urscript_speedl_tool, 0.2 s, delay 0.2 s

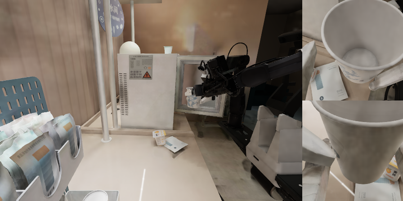R 205 184 638, -74 17 -65, -66 0 75, 61. L 204 146 618, -26 39 88, 96 -1 29, 94. Camera 428, 0 28 96, 100 0 0

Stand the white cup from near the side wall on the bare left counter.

speedl(in_tool([0.000, 0.000, 0.000, 0.00, 0.00, 0.00]), a=5) # right
rq_move(123) # right
speedl(in_tool([0.003, -0.002, 0.001, 0.01, 0.03, -0.01]), a=5) # left
rq_move(58) # left
